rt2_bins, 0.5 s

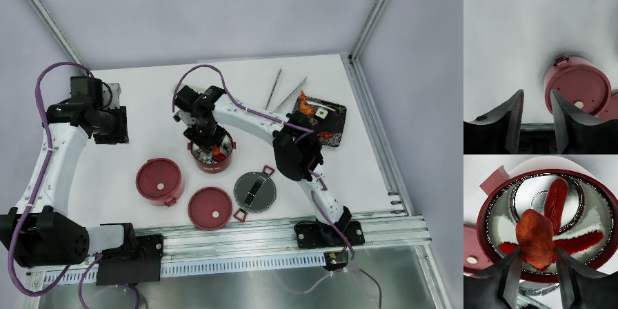R 286 40 99, 11 17 -98, 77 -64 -2, 41. L 284 301 200, 48 -1 -88, -2 -100 0, 34. Camera -151 -8 888, 46 -2 -89, -7 -100 -2

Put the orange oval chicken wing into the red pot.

0 128 128 96 129 127 127 204 128 128 128 128 128 128 160
